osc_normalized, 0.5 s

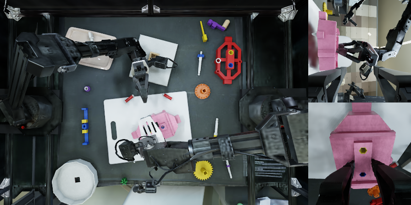R -72 -20 85, 13 -4 -99, 92 37 11, 28. L 49 20 127, -94 -26 21, 22 0 98, 51. Camera 15 -8 701, 3 -1 -100, 0 -100 1

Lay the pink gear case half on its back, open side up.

[0.022, 0.008, 0.020, 0.255, -0.500, 0.023, 1.00, 0.000, 0.000, 0.000, 0.000, 0.000, 0.000, -0.66]
